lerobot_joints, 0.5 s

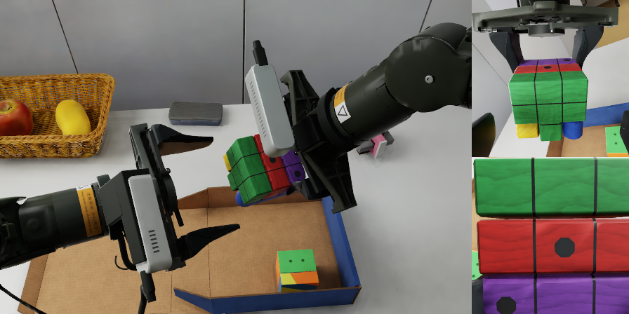R joints 43 84 -64 8 43 -73, 258 -31 253, 29 46 -84, 85 27 44, 71. L joints -21 75 -23 63 -59 -10, 221 47 262, 36 -92 -15, -85 -25 -46, 99. Camera -85 41 652, 66 -3 -75, -5 -100 0
{"right_j1.pos": 43.3, "right_j2.pos": 83.6, "right_j3.pos": -63.7, "right_j4.pos": 7.6, "right_j5.pos": 42.5, "right_j6.pos": -73.2, "right_grip.pos": 71, "left_j1.pos": -21.0, "left_j2.pos": 75.0, "left_j3.pos": -22.9, "left_j4.pos": 63.3, "left_j5.pos": -58.7, "left_j6.pos": -9.7, "left_grip.pos": 99}

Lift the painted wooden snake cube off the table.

{"right_j1.pos": 43.3, "right_j2.pos": 83.6, "right_j3.pos": -63.7, "right_j4.pos": 7.6, "right_j5.pos": 42.6, "right_j6.pos": -73.2, "right_grip.pos": 55, "left_j1.pos": -29.5, "left_j2.pos": 83.0, "left_j3.pos": -27.2, "left_j4.pos": 51.1, "left_j5.pos": -57.4, "left_j6.pos": -2.6, "left_grip.pos": 89}
